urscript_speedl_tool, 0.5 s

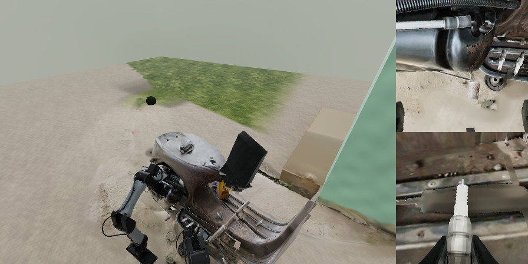R 50 1259 674, 59 59 54, 68 -1 -73, 21. L -247 963 859, 28 88 39, 82 -1 -57, 98. Camera 1273, 0 51 86, 100 0 0

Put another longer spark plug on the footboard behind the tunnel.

speedl(in_tool([0.037, -0.022, -0.025, 0.00, 0.00, 0.01]), a=5) # right
rq_move(237) # right
speedl(in_tool([0.000, 0.000, 0.000, 0.00, 0.00, 0.00]), a=5) # left
rq_move(0) # left
